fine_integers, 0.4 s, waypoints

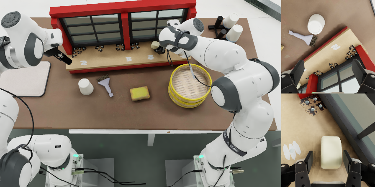R 613 -114 95, 29 49 -82, 91 -40 8, 59. L 407 349 276, 21 -15 -97, 59 81 0, 87. Camera -175 -22 1135, 42 1 -91, 0 -100 -1
61326,-11413,9508,-23016,-15508,-7772,5905,40670,34919,27600,9025,27512,-1134,8721

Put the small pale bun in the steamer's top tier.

62409,-10717,9308,-22913,-15475,-7914,2887,40668,34906,27598,9038,27488,-1151,8718
